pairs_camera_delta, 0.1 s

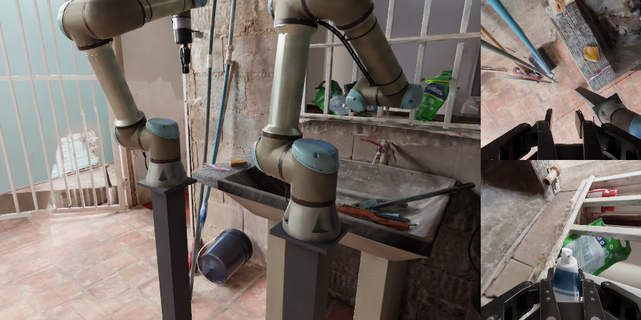R 473 -229 1330, 2 26 97, -11 -96 26, 35. L -244 -401 1422, 4 97 25, 33 22 -92, 36. Camera 415, 0 -96 -28

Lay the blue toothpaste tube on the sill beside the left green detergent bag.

R: position x=+23 y=+1 z=+6 rotation rx=-4.6 ry=+1.7 rz=-0.5 grip=-35 | L: position x=+0 y=+0 z=+0 grip=-1
